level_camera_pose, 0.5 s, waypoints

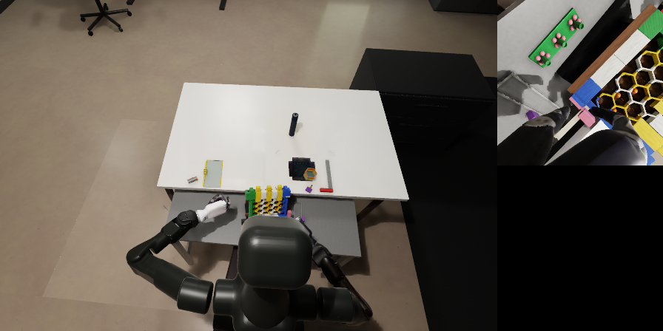R 202 1245 442, -26 74 62, -69 -59 41, 25, tips -10 87 173, -11 132 186, -17 88 124, -37 96 123, -56 103 119. L -116 1187 558, 17 27 95, 98 1 -18, 37, tips -10 91 166, -12 153 169, 6 108 114, 22 106 114, 43 109 112. Camera 1281, 1 85 53, 100 -1 0
R550811360474574562431441541025t500500500i500500500m500500500r500500500l500500500 L471797390517527595598501482037t500500500i500500500m500500500r500500500l500500500

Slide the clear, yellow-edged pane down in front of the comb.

R567823364494578562402483511031 L464794405479546586592480533043t500501500i500499500
